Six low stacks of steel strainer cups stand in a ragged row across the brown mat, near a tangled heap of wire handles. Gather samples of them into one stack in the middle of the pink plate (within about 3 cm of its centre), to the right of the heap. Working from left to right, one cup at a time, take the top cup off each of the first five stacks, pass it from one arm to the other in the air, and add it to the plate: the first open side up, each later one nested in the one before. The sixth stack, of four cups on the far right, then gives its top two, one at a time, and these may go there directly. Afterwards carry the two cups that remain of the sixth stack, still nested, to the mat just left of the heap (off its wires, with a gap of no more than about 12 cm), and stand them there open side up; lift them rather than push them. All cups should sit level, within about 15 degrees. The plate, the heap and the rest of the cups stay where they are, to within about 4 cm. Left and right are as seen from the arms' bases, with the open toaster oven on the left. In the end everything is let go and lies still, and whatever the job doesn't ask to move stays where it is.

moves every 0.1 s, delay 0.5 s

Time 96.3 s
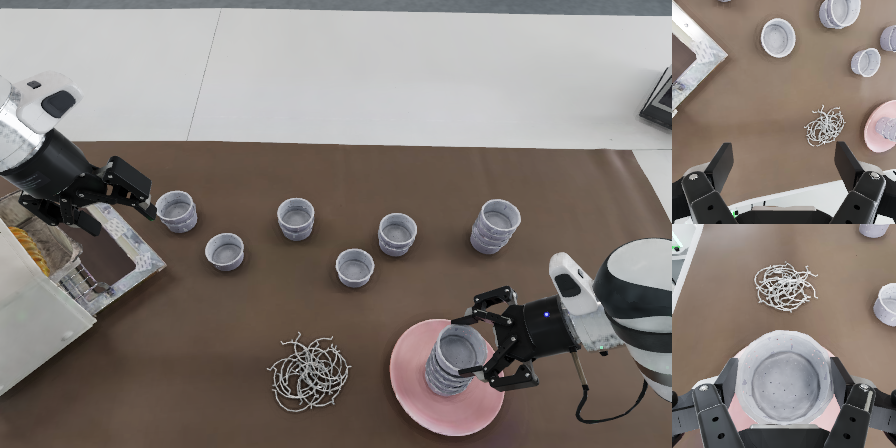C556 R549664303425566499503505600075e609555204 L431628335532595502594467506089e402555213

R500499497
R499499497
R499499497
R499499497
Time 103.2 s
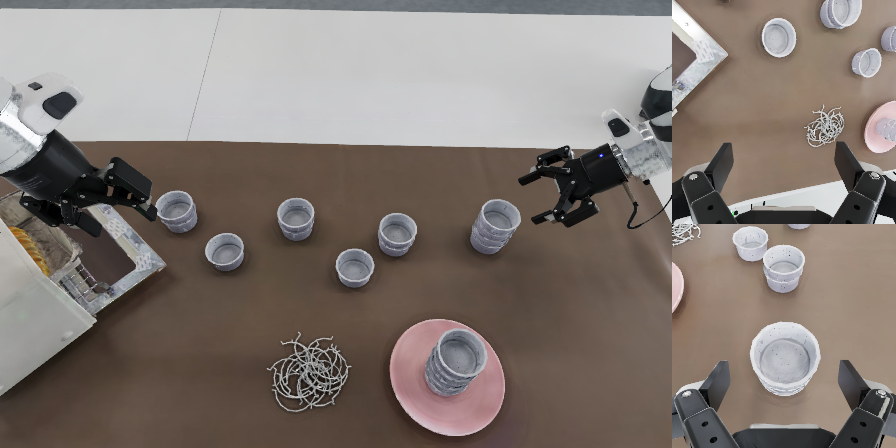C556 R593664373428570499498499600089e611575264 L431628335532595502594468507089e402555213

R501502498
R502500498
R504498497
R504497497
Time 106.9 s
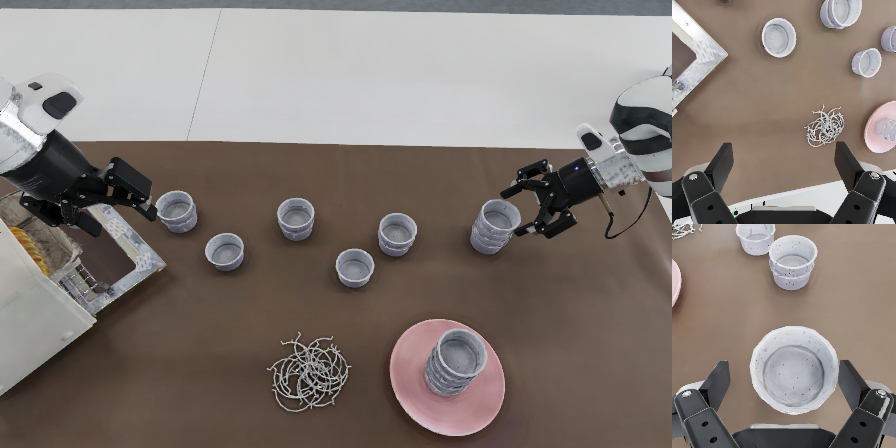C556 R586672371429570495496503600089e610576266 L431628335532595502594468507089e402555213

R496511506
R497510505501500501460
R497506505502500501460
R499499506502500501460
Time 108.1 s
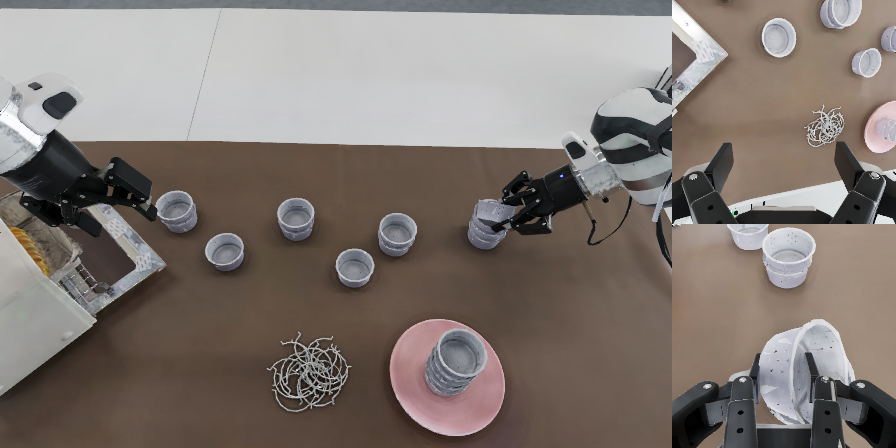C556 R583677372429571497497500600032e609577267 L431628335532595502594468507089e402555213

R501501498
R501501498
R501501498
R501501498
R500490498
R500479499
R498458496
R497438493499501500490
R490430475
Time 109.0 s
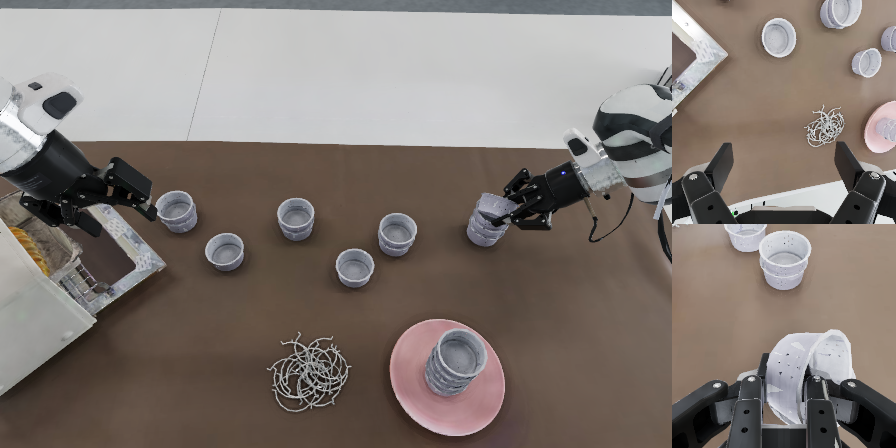C556 R583676373429571498497500600026e609577267 L431628335532595502594468507089e402555213

R484431457500502498490
R481451445500502497490
R478470437500501497490
R478486436500502496490
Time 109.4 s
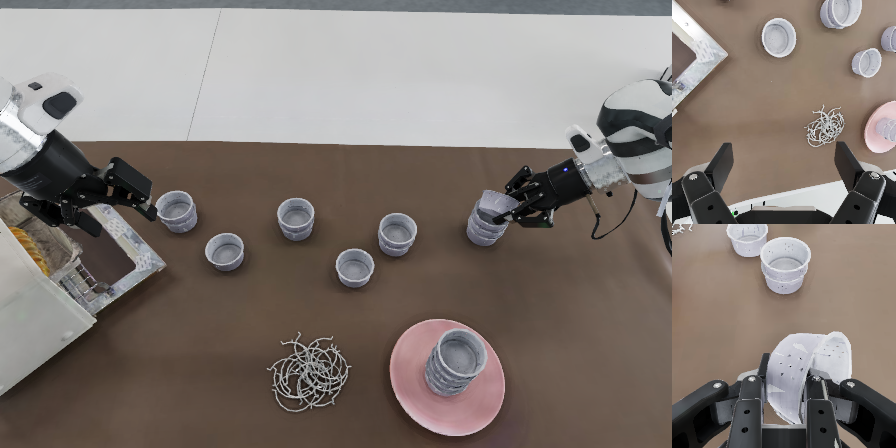C556 R583672373428570497497500600026e609576266 L431628335532595502594468507089e402555213

R484495450500502496490
R484497451500502496490
R484496451500501496490
R482494448501502496490
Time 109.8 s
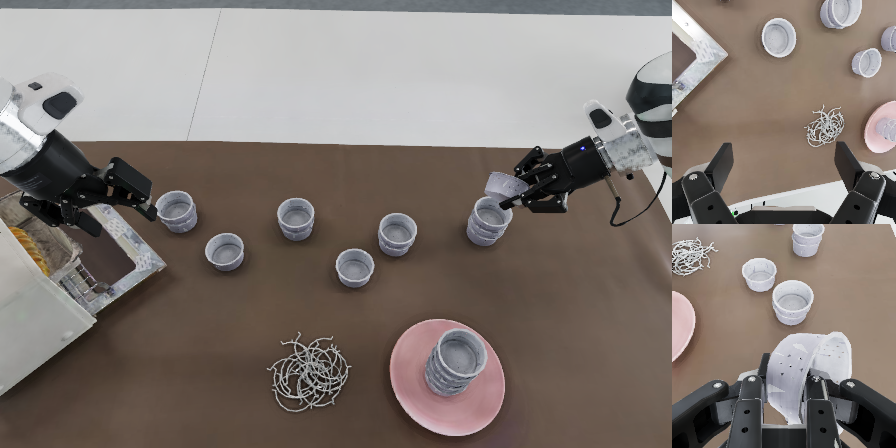C556 R578654367427568498498500600026e608568256 L431628335532595502594468507089e402555213

R485493457501502496490
R484492454502502496490
R484491452502502496490
R482492448501502496490
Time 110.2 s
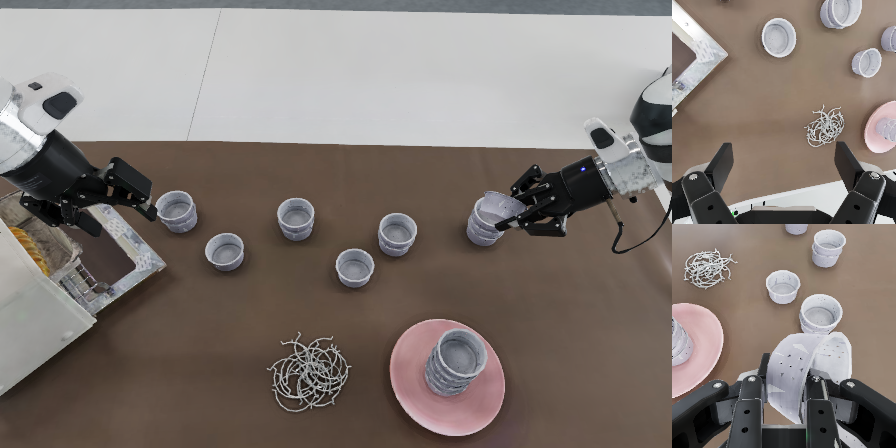C556 R573652354427568498499501600026e608561244 L431628335532595502594468507089e402555213

R485492456501502496490
R485492455502502496490
R484492454502502497490
R482492449502502497490
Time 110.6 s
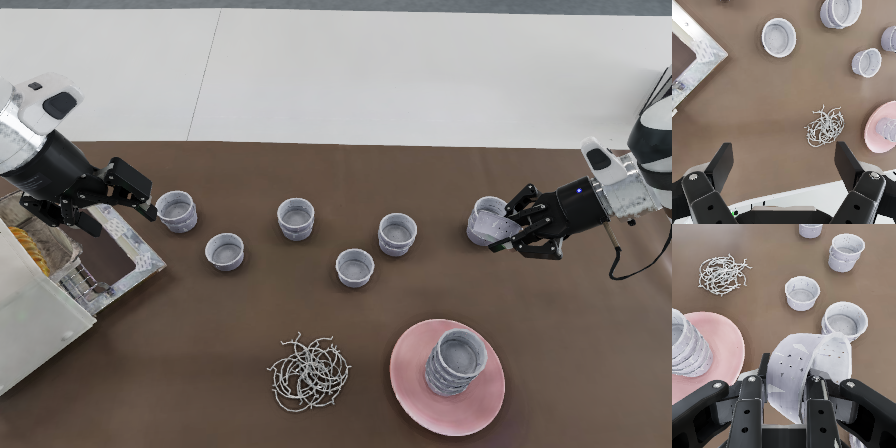C556 R568652343427568498499502600026e607558234 L431628335532595502594468507089e402555213

R485493458502502497490
R485492457503503497490
R484491455503503498490
R481491451503504498490
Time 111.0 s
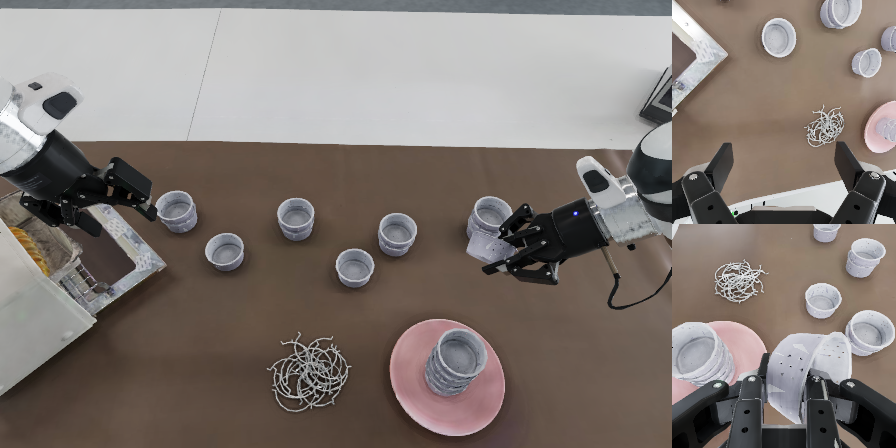C556 R563651332427569498500503600026e608555224 L431628335532595502594468507089e402555213

R484491459503504498490
R486499463503504499490
R488505468503504499490
R490511472503503499490
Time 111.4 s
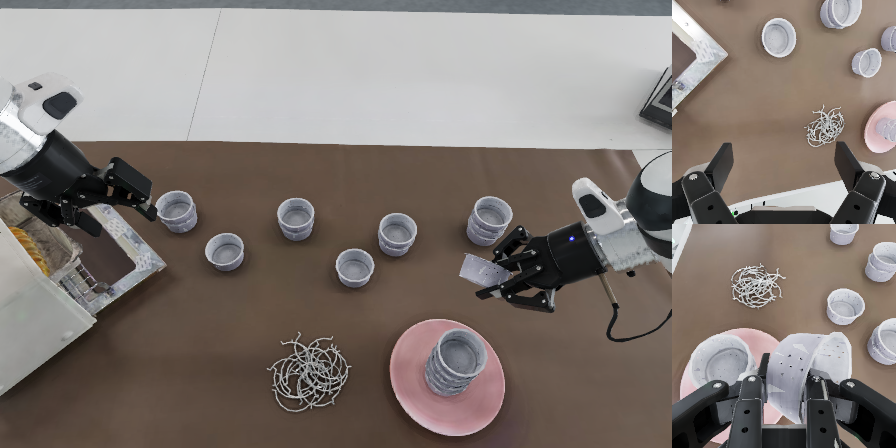C556 R558651321428569497500503600026e608554213 L431628335532595502594468507089e402555213

R491511475503503499490
R492508479503503499490
R494506485504502500490
R496505490504502500490
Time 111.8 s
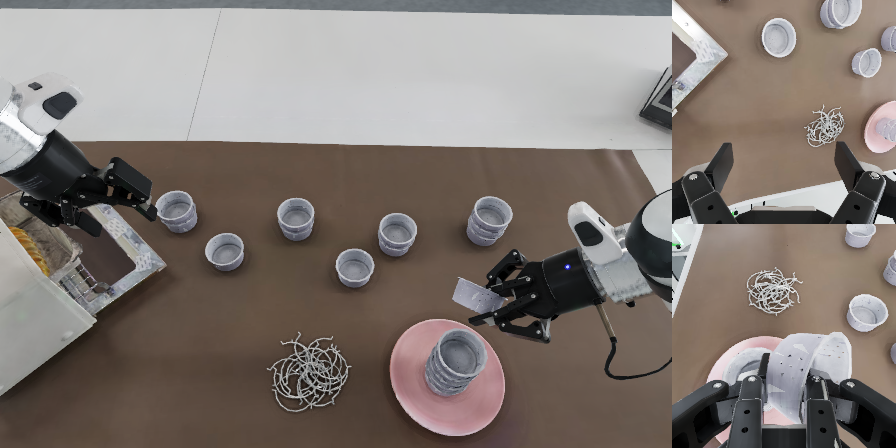C556 R553650310429570498500503600026e609555203 L431628335532595502594468507089e402555213

R498504493505501500490
R499505495505501499490
R498505496505501499490
R498506496505501499490
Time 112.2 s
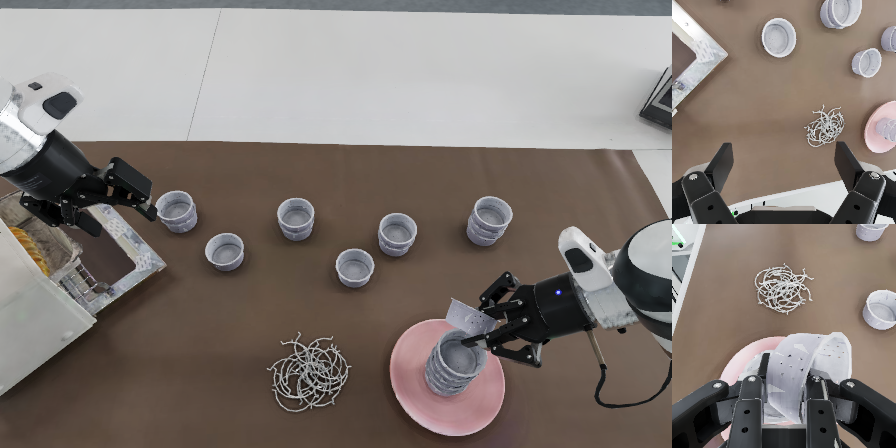C556 R551655305429570498502505600026e610555199 L431628335532595502594468507089e402555213

R497504497504501500490
R497502497504500500490
R498501498504500499490
R498500499504500499490
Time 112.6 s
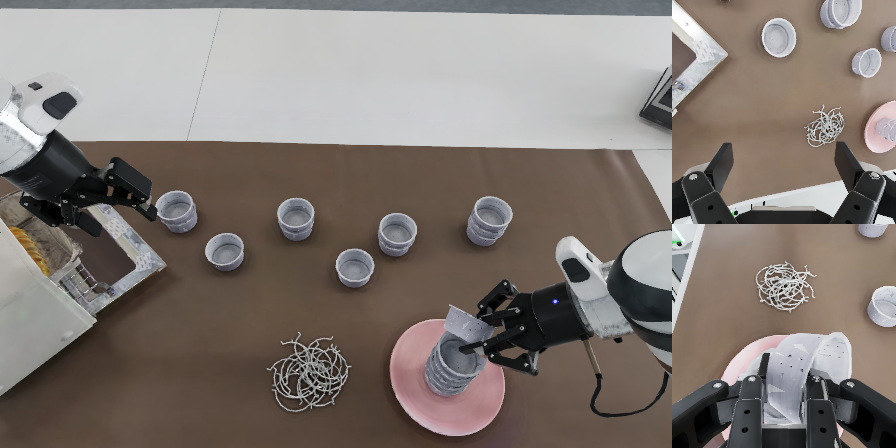C556 R550658303429570499503505600026e610555199 L431628335532595502594468507089e402555213

R498500499504500499490
R498500499504500499490
R498499498503500499490
R499498497
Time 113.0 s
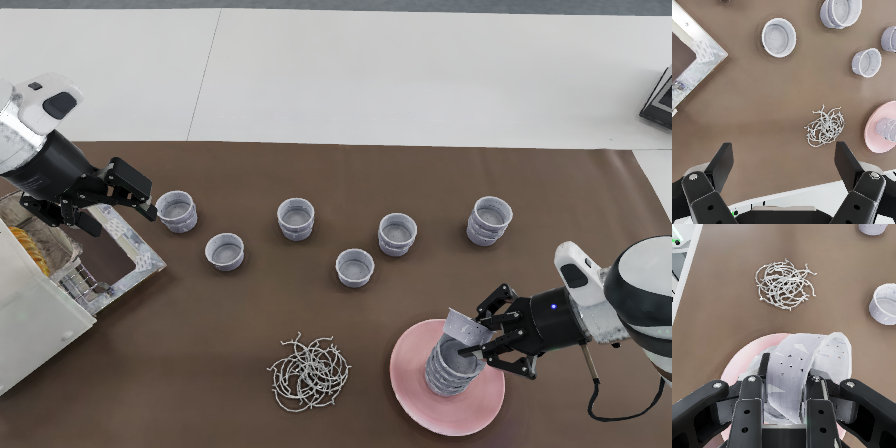C556 R550659303429570499503504600026e610555199 L431628335532595502594468507089e402555213

R500497497
R500497498
R501497498
R500497499
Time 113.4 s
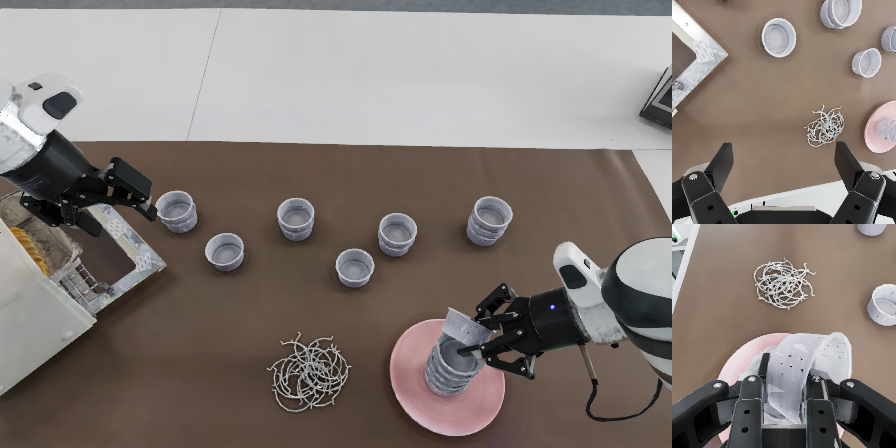C556 R550660303429570500503503600026e610555199 L431628335532595502594468507089e402555213

hold
hold
hold
hold
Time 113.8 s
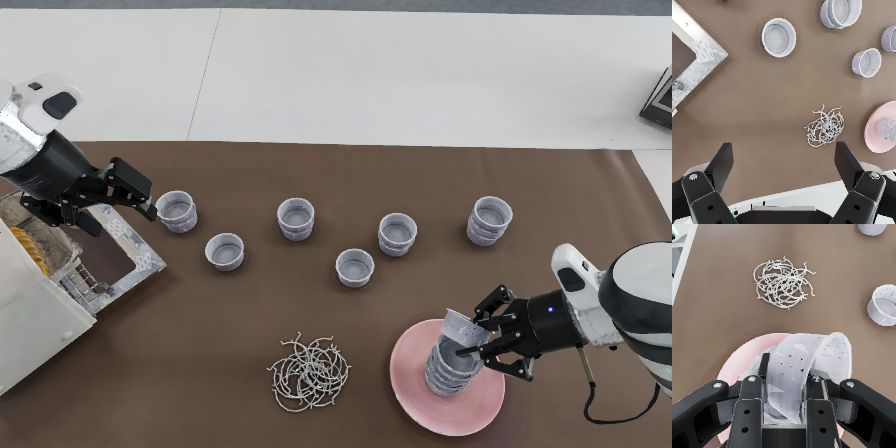C556 R550660303430571501503501600026e610555198 L431628335532595502594468507089e402555213

hold
R500492500 L504500501500501499460
R500484500 L509501501499501499460
R499474500 L517503502498502499460
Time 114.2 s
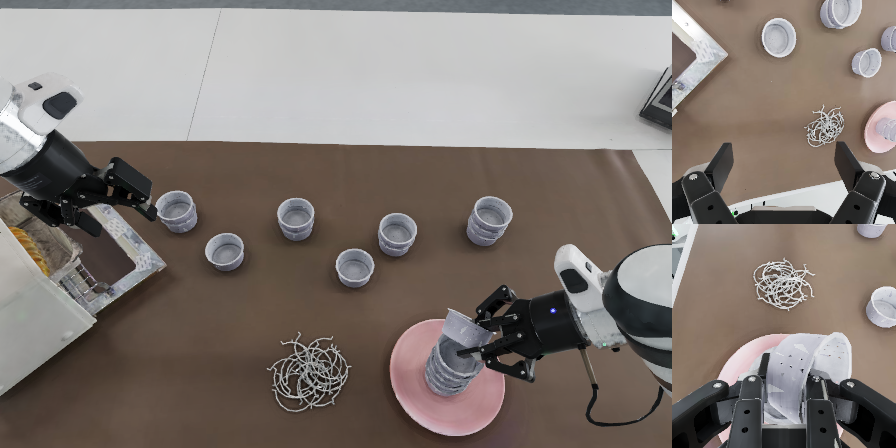C556 R550659302429571502503500600026e610556197 L431628335532595502594468507089e402555213

R498466500 L523505504498503498460
R492469503502497499490 L531506506497504498476
R488475505505493497490 L537506508496504498484
R479490510509488494490 L542507509496505498500
R470502515512484493490 L544507510495505497500
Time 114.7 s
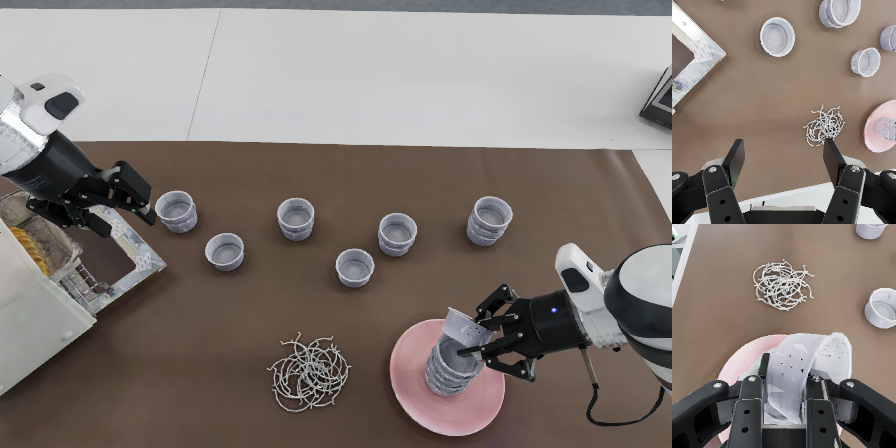C556 R550658303429571502503500600025e610556196 L432629335533594502594467506064e402555213

R465512521515482492490 L544507510495504497500
R461519527516482491490 L543506509494504497500
R471520525511486493490 L531503507495502498500
R468521528510486494490 L531502506495503498500
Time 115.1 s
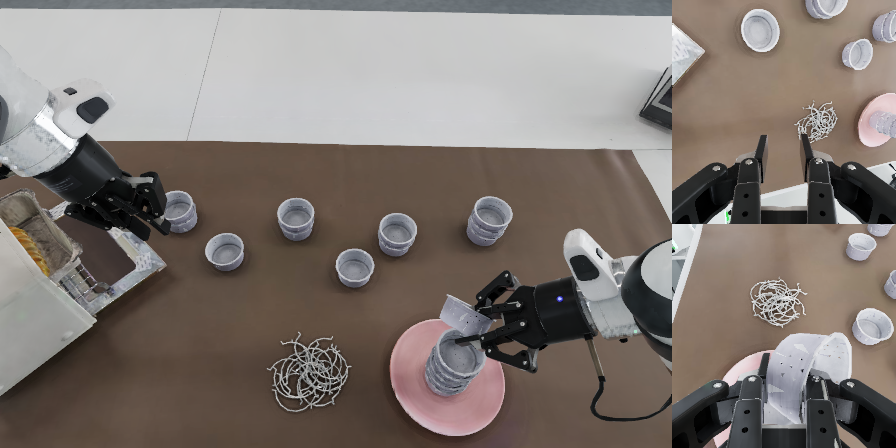C556 R546649304428569505502495600025e611557192 L441631335535594498594465503032e403555217

R465521530512485495490 L533502505495503498500
R472517527509488496490 L526500503495502499500
R466518528510487496490 L530501503495503499500
R462519530512485496490 L534502503494504498500
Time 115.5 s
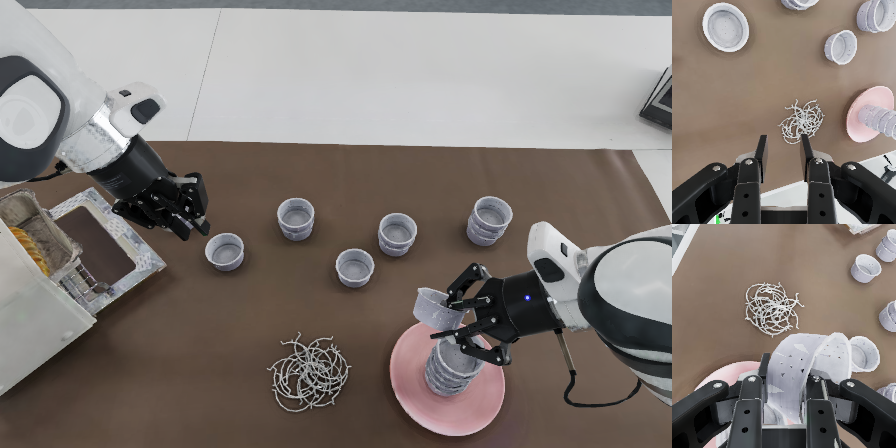C556 R537648306431573506486479597025e610556195 L454634337537592493593462499032e405556224

R469516526510488497490 L527501502495503498500
R464518527510487497490 L529505501494503498500
R461520529512486497490 L531509500493504498500
R468517526510489497490 L525506500494503498500
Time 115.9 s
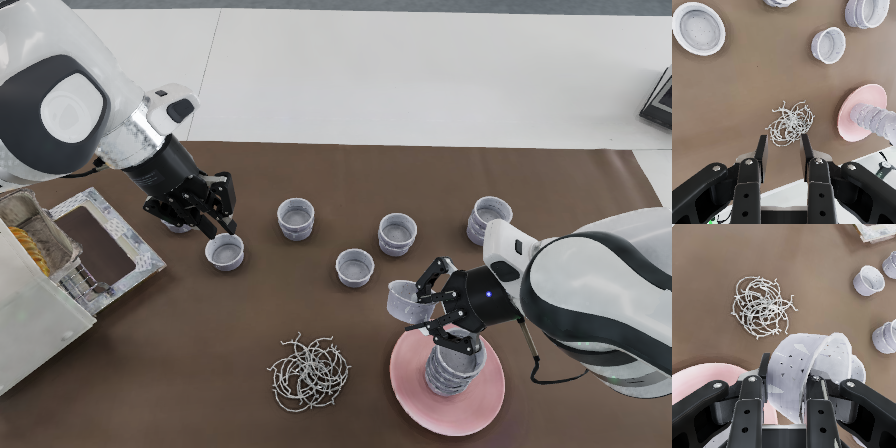C556 R529652311435575507473469591025e607555204 L462636338539592489592461497032e407557230

R464519528511488497490 L525510498494503498500
R463520528511487497490 L523513497494503498500
R468518526509488497490 L518510496495503498500
R468518525509489497490 L515509496496503498500
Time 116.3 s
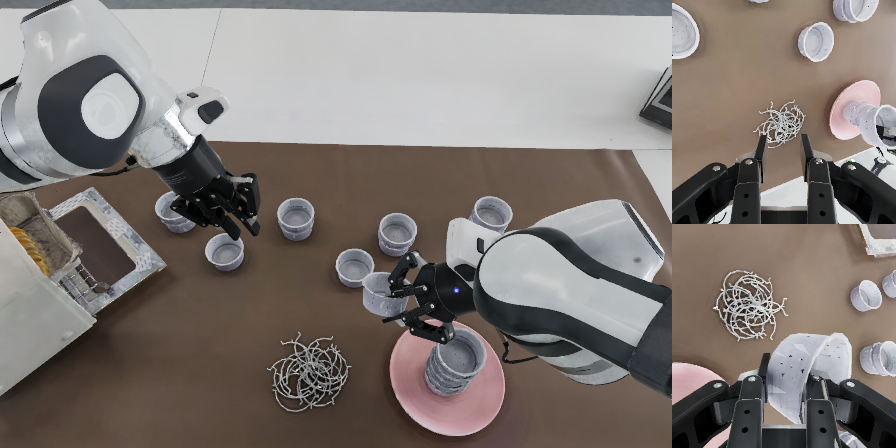C556 R520655315437577508461459583025e603554212 L471639339540590485591459495032e409558235

R472518525508490497490 L511507497497502498500
R474518523508490497490 L509505498497502498500
R477517521507491497490 L507504498498502498500
R480516520505492497490 L507502499499503498500
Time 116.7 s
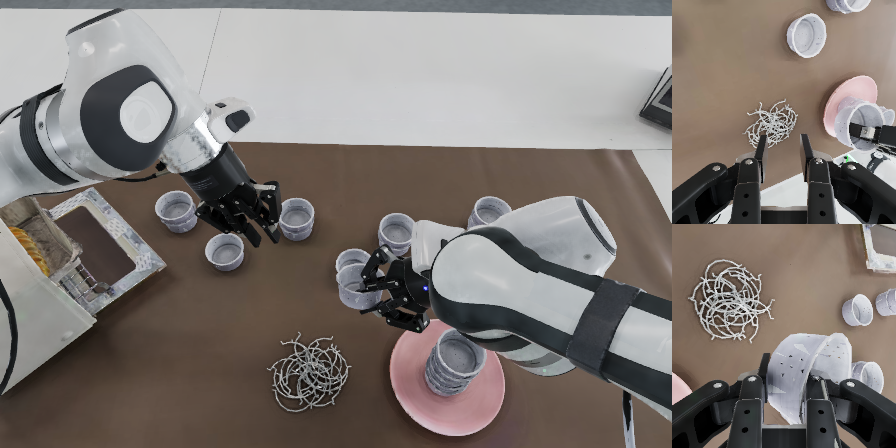C556 R512657320438578511451451572025e599555219 L478644338541589480590457494032e411560240

R483516518504493497490 L506501499499503499500
R485515517504494497490 L506501499
R487515517504494497490 L505501499
R487516516504494496490 L505501500
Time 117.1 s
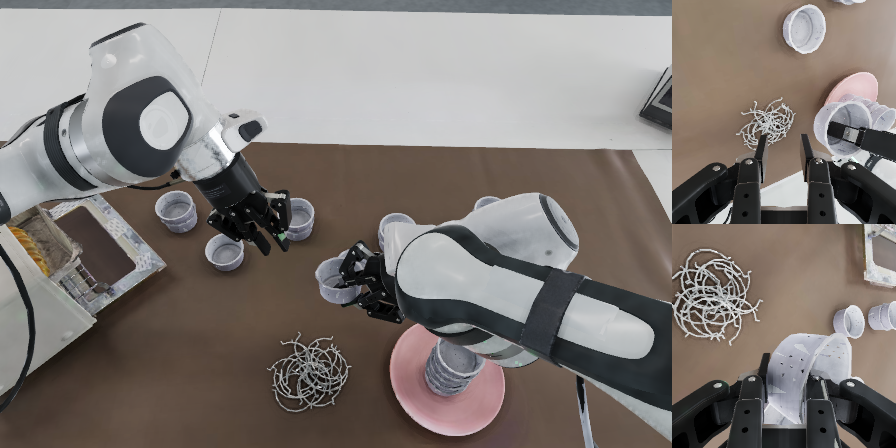C556 R505659323438578512444446563025e596556225 L481647337541588477590456494032e412561242

R487516516504494496490 L504501500500502498500
R489515515503495496490 L504500501
R492515514502496497490 L504499501
R494514513502496497490 L503499501
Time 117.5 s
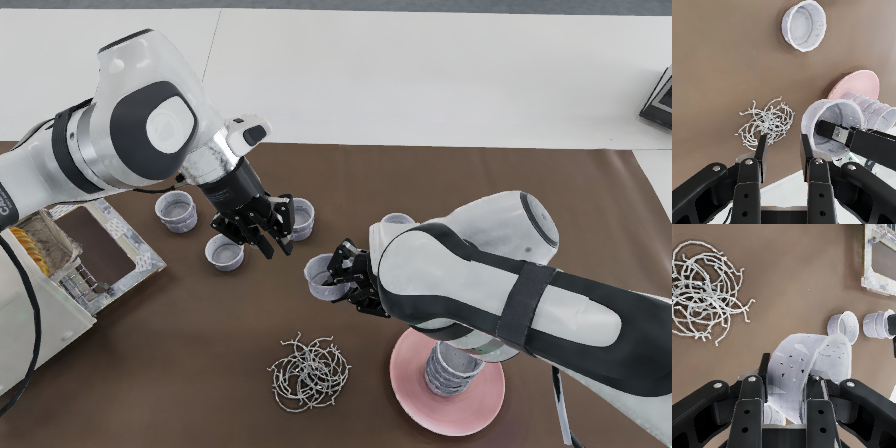C556 R501660326438578513441444558025e594557228 L482649336541588475590456494032e413562243

R496514512501497497490 L503498501
R496513512501497497490 L503498501
R496513511501497497490 L502498501
R497513511500498498490 L501498502
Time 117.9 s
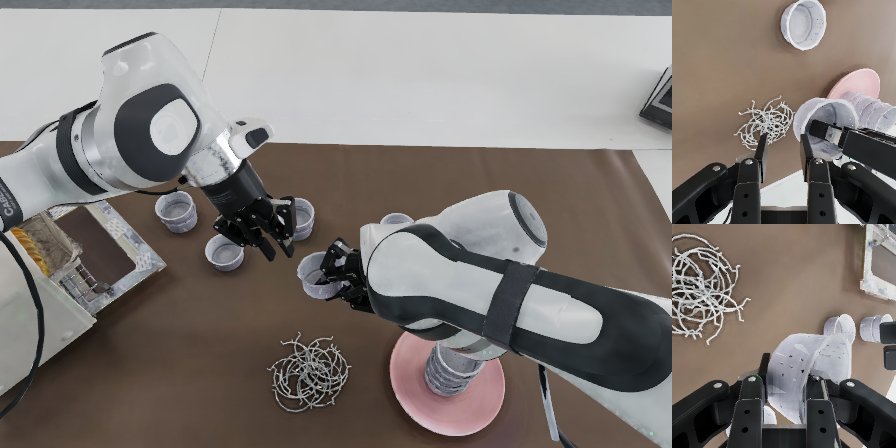C556 R498661327438578513439442555025e593558230 L482650336541587475589456493032e413562244

R498511508 L500499502
R500507506 L499499502
R501502503
R503498501
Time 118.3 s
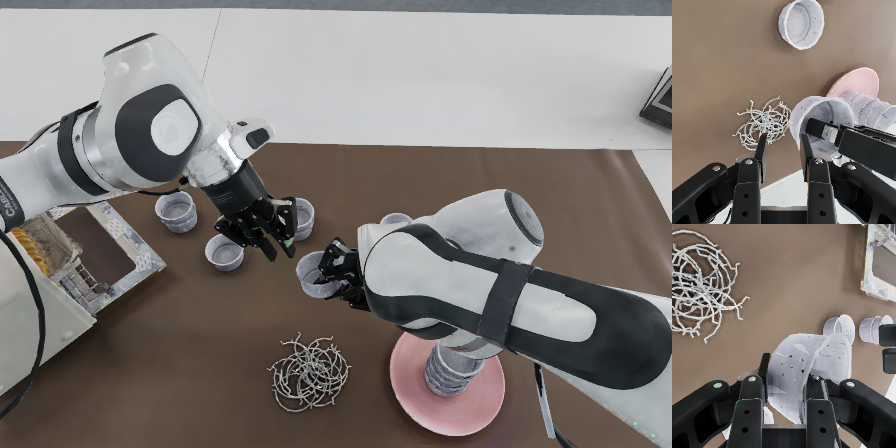C556 R498661327439578514438442553025e592558231 L483650336542587474589455492032e413562244

R504496499
R504497498
R503497497
R502497496
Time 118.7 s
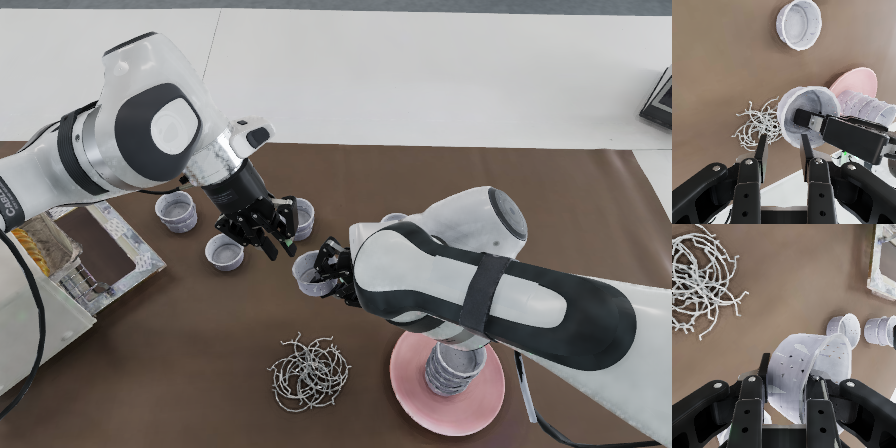C556 R496665330440579512436443552025e590560235 L483649336542587475589455492032e413562244

R502497496
R502497496
R502497496
R502498496
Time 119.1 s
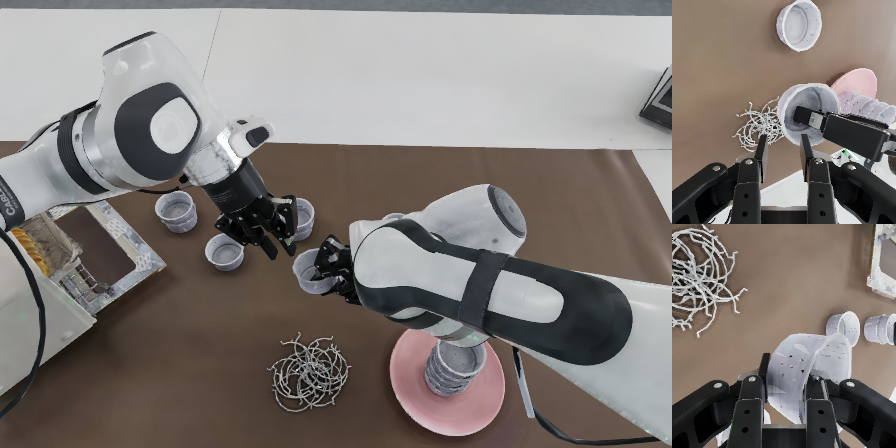C556 R497665331440579513436443552025e590560236 L483649337542587475589454492032e413562244

R502499496
R502500496
R502501496
R502501497
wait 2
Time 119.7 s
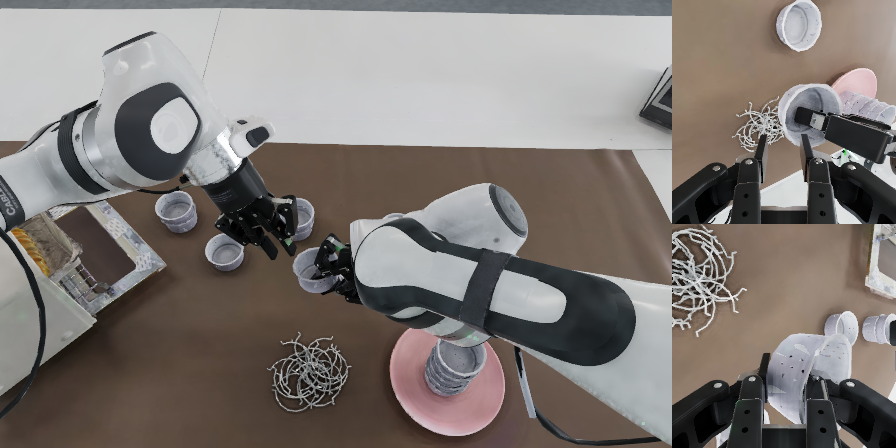C556 R497664331440579513436443552025e590560235 L483649337542587475589454492032e413562244

hold
hold
hold
L504506499497500501500
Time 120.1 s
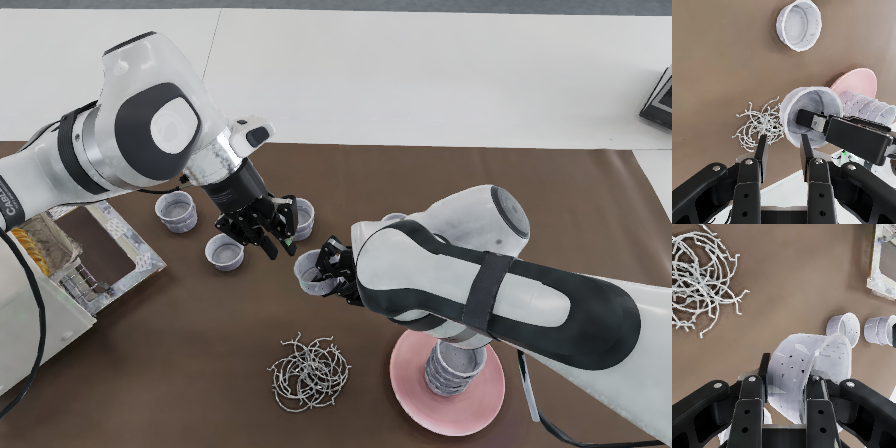C556 R497664330440579512436443552025e590560235 L483649337542587475589454492032e413562244

L509513498495500501500
L509512499495500501500
L511515499497500501500
L511515499
L510513498
L509511499
L508510500
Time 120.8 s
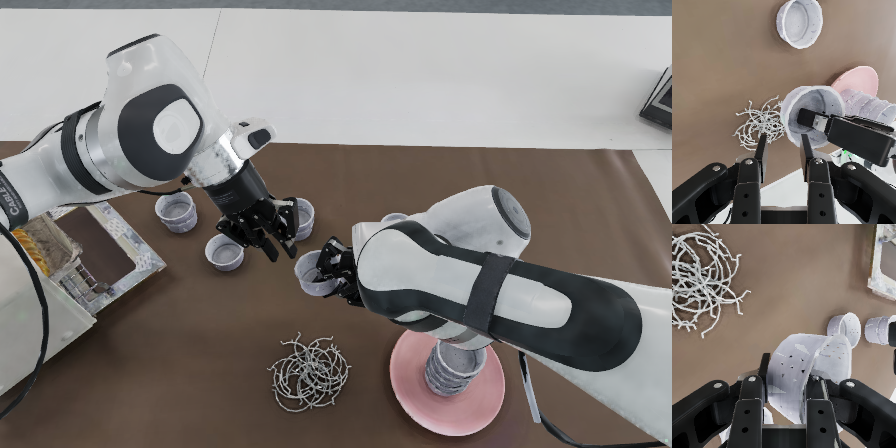C556 R498664330440579512436443552025e591560234 L483651336542587473589454492032e413562245

L508510500
L508511499
L507512498
L507512498
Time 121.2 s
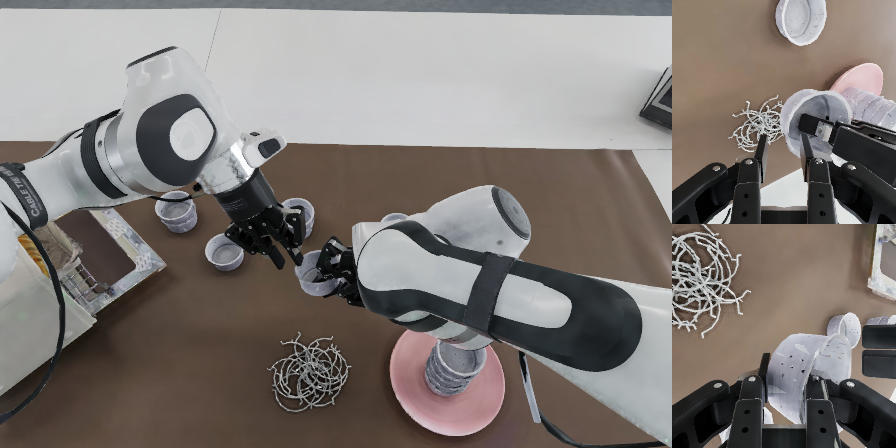C556 R498664330440579512436443552025e591560234 L486655335541586469589454492032e414564248

L505510498501497501500
L503508498501497501500
L502506498501497501500
L502505499501497501500
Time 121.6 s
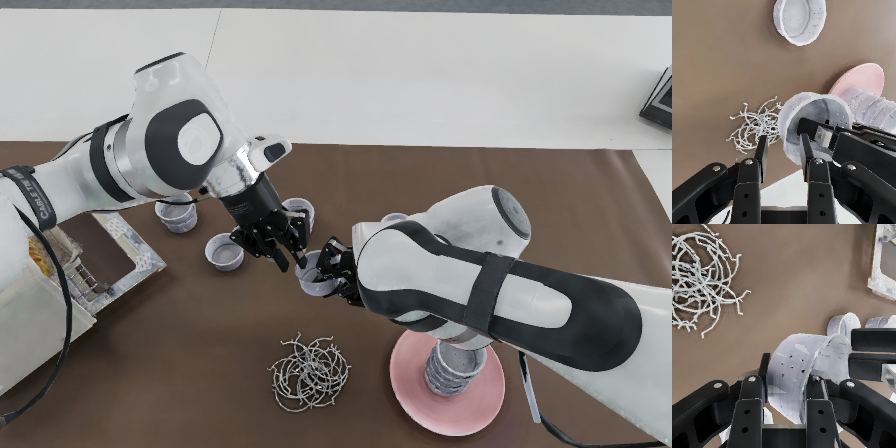C556 R498664330440579512436443552025e591560234 L487657335541586469589454492032e415565249

L501505499501497501500
L501505499501497501500
L501505498501498501468
L501503497501498501468
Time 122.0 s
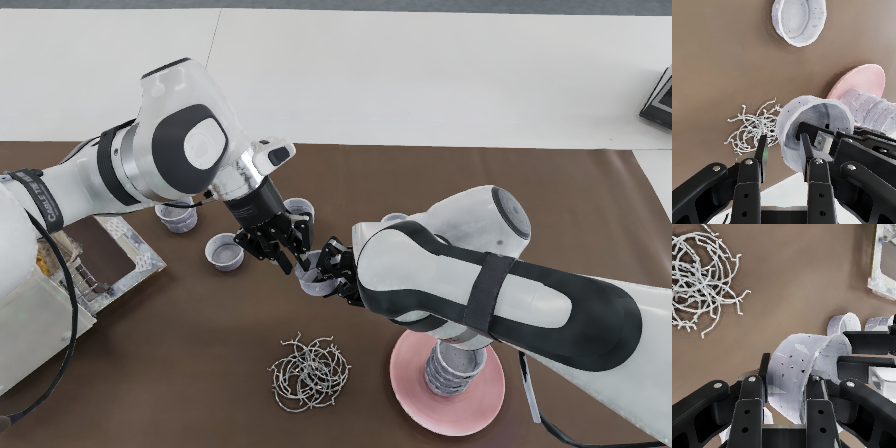C556 R498664330440579512436443552025e591560234 L488658334541586469589454492032e415565249

L500500498501499501469
L499498498501500500485
L497497498500500501494
L497497498500500501494
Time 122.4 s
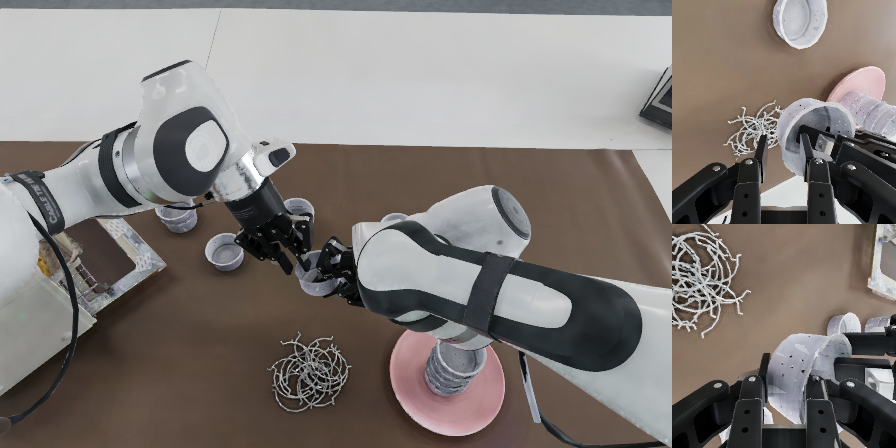C556 R498664330440579512436443552025e591560234 L489659335542586470589454493032e415565249

L497497498500500501494
L497497498
L497498498
L497498498
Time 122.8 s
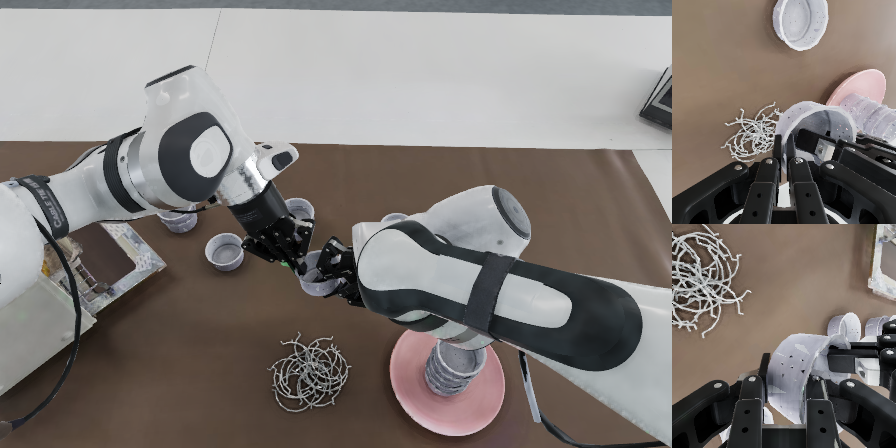C556 R498664330440579512436443552025e591560234 L489660334542586470589455494006e416565249

L498499498
L499500498
R501502501 L499500499
R501502501
R501502501
R501502501
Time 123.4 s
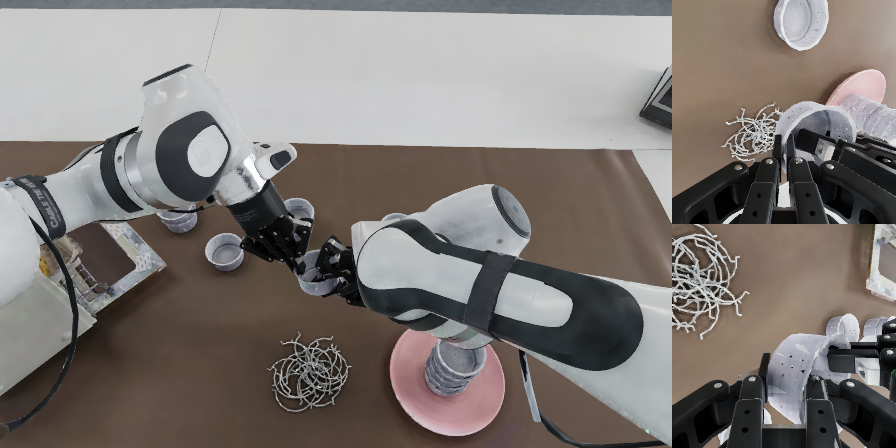C556 R497664330440579512436443552025e591560234 L489660334542586471589455494006e416565249

R501502501
R501502501
R501502501
R501502501501500499518
R501502501501500499518
R501501501501500499518
R501501501500500499512
L499501503
L499501503
L499501503
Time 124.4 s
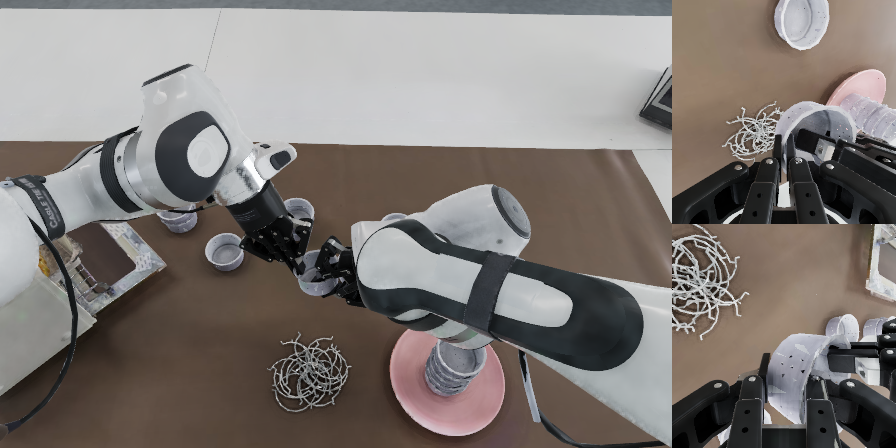C556 R497664330440579512436443552028e591560234 L489660334541586471589455494006e416564248

L499501503
L500501503
L500501502
L501501502
R505493498 L501501502
R510486497 L501501502
R517476496 L501501502
R523466494 L501501502
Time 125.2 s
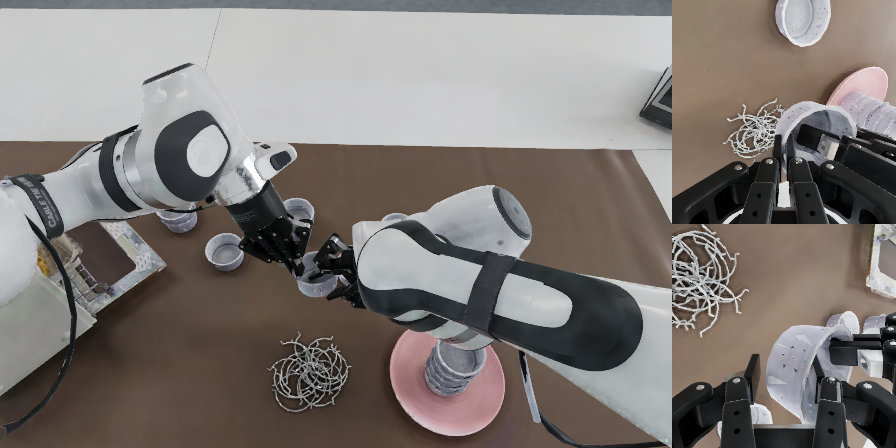C556 R498664330440579513437443552043e591560234 L488659334541586470589456494006e415564248

R527461492499502502500 L501501502
R529462489498503502500 L501501502
R524473488498503501500 L501501502
R520482489494508501500 L501501502
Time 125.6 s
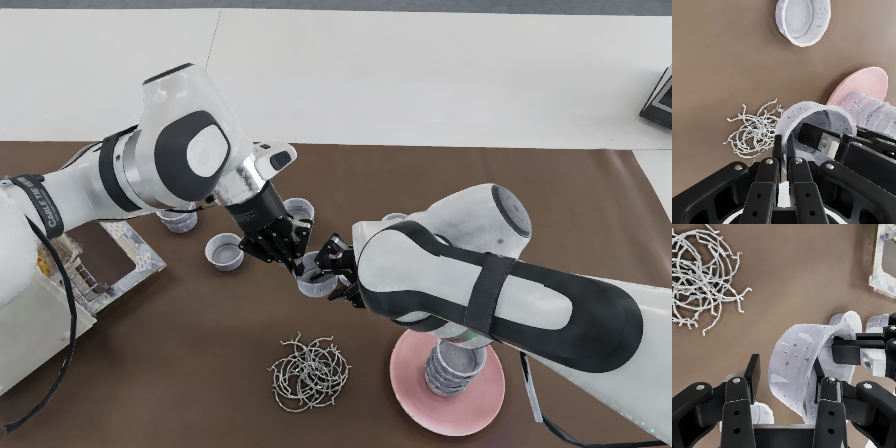C556 R498664330441580513436444552043e591559234 L488659334541586470589456494006e415564248

R517488491490513501500 L501501502
R512492493486516503540 L501501501502499500494
R509493496484516504540
R505492497483516505540 L501501499504497501495
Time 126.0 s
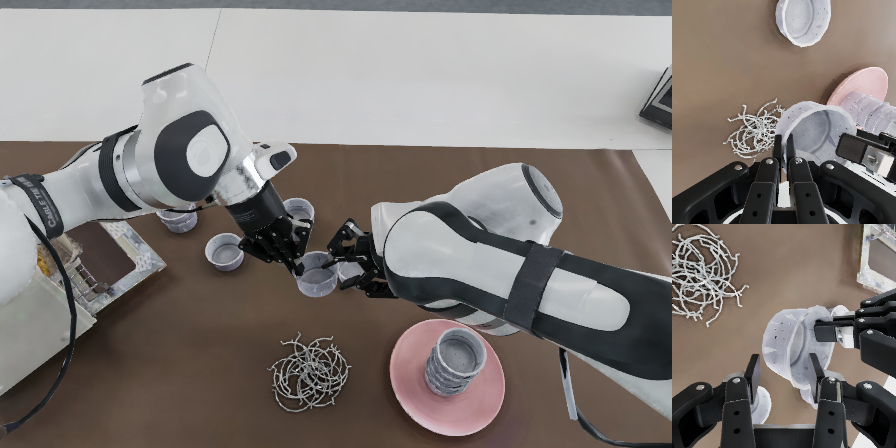C556 R504655331440579513438444554043e594557229 L488659334541586470589456494006e415564248

R501491500482516506532 L500501497505495502494
R497489502482517506520 L499500494507493504494
R493489504482517507507 L497497491508491505495
R491491506482517507500 L496495488509490506494
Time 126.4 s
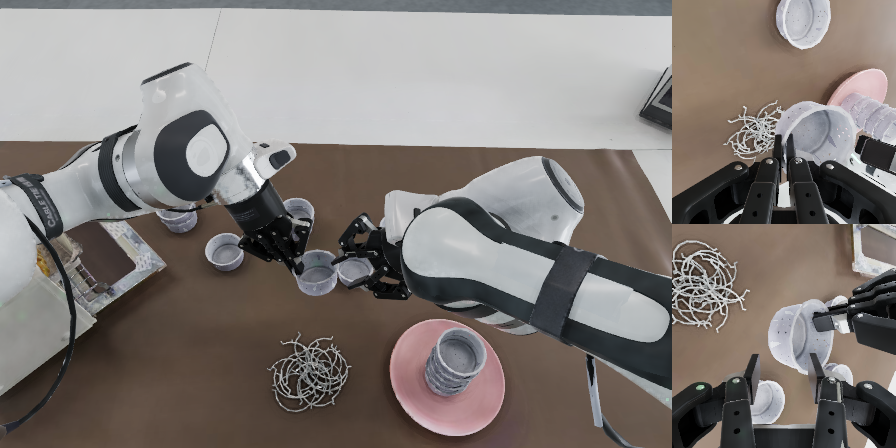C556 R507653330440579512446449567050e596556226 L488659334541587471589456494006e415564248

R490493507482517508500 L495493487510489506495
R489494509481517509500 L494493486510489506495
R488494510481517509500 L493494486509489506495
R487494511481517509500 L493495487508490505495
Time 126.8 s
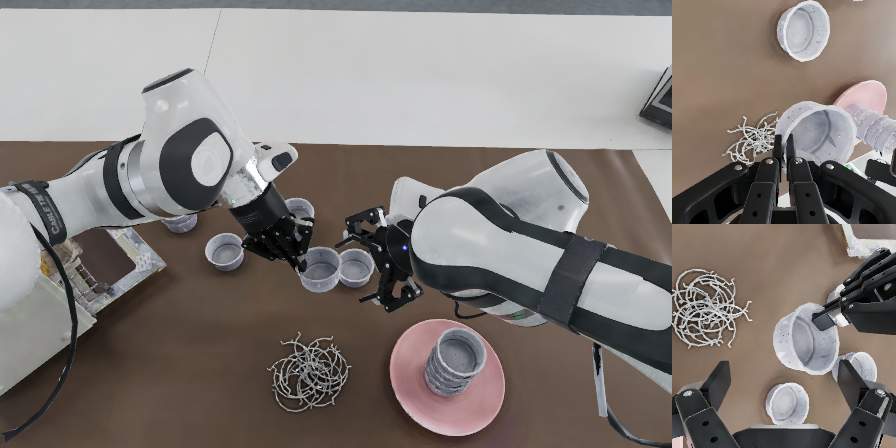C556 R508652329439579508461461584088e597557226 L489661336541588477590457495006e416564247

R486493511481518510500 L493496488507491504495
R486493510483516510500 L494496490506493504495
R487493509484515509500 L494496491504494503495
R489493508489510507500 L495496492503495502495
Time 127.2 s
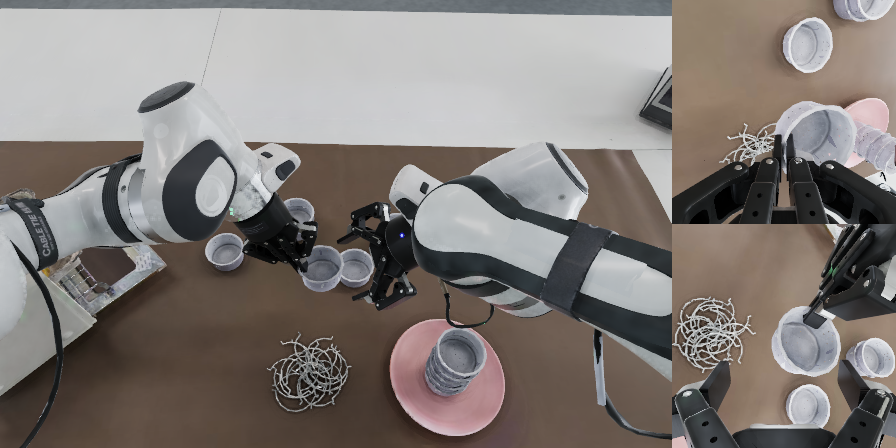C556 R506651329437577505479476595088e597557227 L490661336539592490592461500006e415561240

R491493507493506506500 L495496493502496502495
R492493506497503506500 L495496493501497502495
R493494505498502506500 L496496493
R494494505499501505500 L496496493
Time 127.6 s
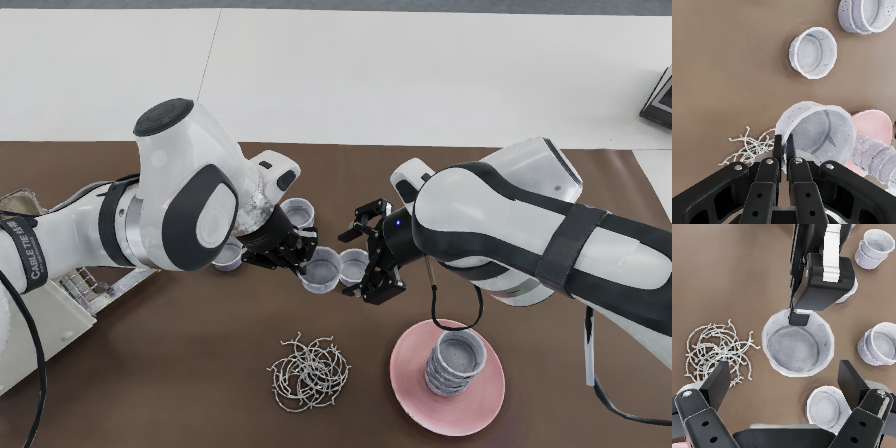C556 R505651331434575503496493600088e596557230 L489660335536593499593464504006e414559235

R494494504499501505500 L497496493
R495495504499500504500 L497497495
R496497503 L497498497
R498499502 L498500500
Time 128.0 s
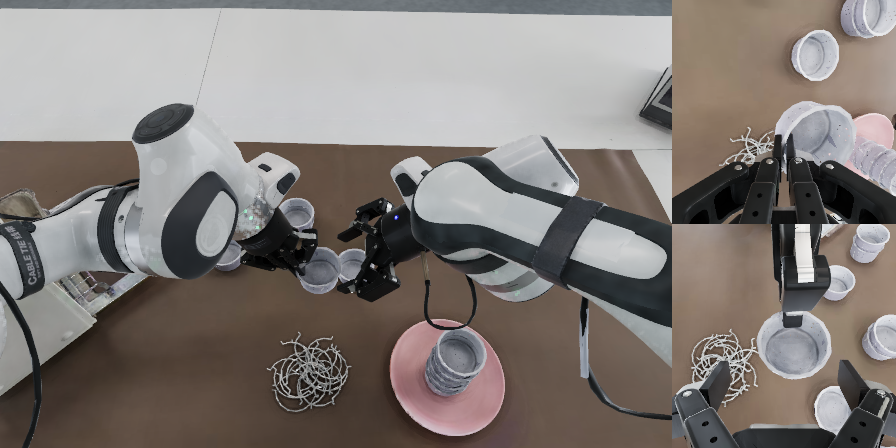C556 R504650332432574502503499600088e595558231 L489660335535594501594465505006e414559234

L499501502
L500501502
L501501502
L501501502
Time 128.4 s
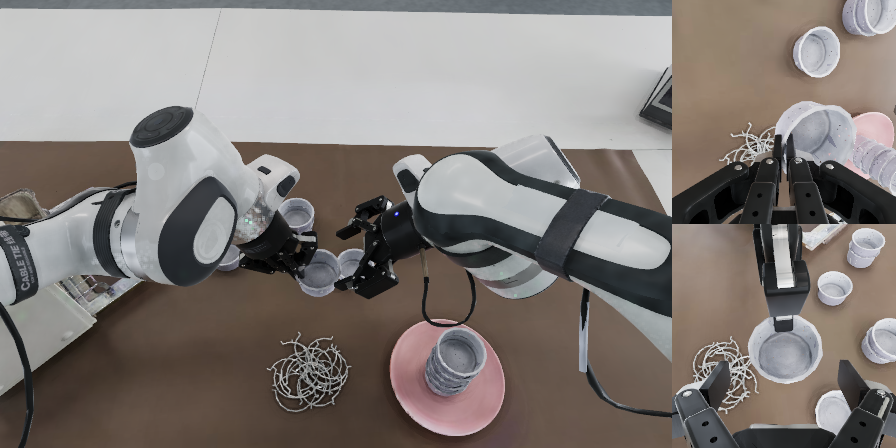C556 R503649332430571502504501600088e595558232 L489659333534594502594466506006e413558232

L502501502
L501501502
L501501502
L501501502
